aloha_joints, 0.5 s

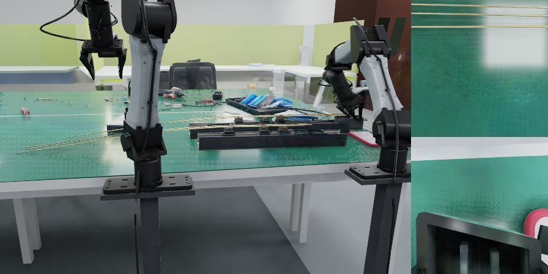R joints -10 137 115 -66 30 81, 450 -474 58, -4 -50 -86, -100 3 3, 47. L joints 30 78 87 -82 10 29, 246 419 253, 33 -1 -94, 0 -100 1, 72. Camera -760 284 344, 95 -14 -27, -14 -99 0
[0.526, 1.364, 1.511, -1.428, 0.176, 0.502, 0.73, -0.175, 2.383, 2.013, -1.152, 0.527, 1.410, 0.48]

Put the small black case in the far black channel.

[0.526, 1.364, 1.511, -1.428, 0.176, 0.502, 0.73, -0.175, 2.383, 2.018, -1.153, 0.513, 1.411, 0.11]
